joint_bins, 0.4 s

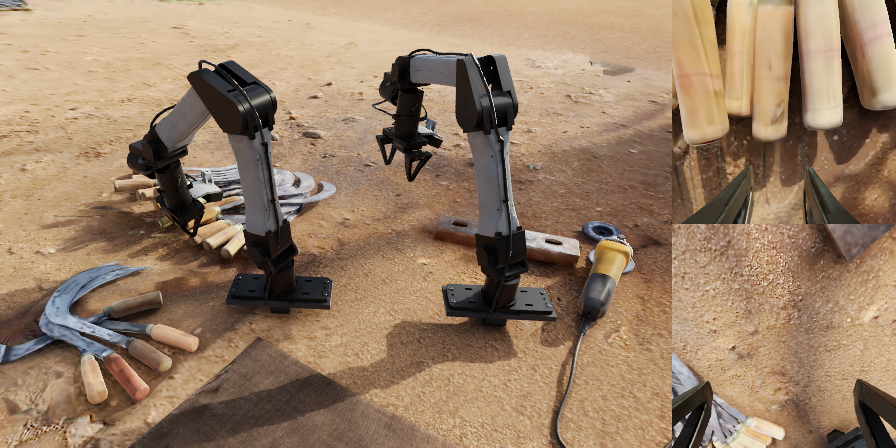R joints 28 114 104 -78 -4 86, 333 -28 185, -1 7 -100, -84 -54 -2, 97. L joints 62 95 55 -43 12 101, 170 469 85, 23 1 -97, -62 -77 -15, 34. Camera -742 54 701, 84 6 -54, 7 -100 0

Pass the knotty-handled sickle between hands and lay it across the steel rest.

134 136 140 124 126 135 255 129 127 127 128 128 128 90
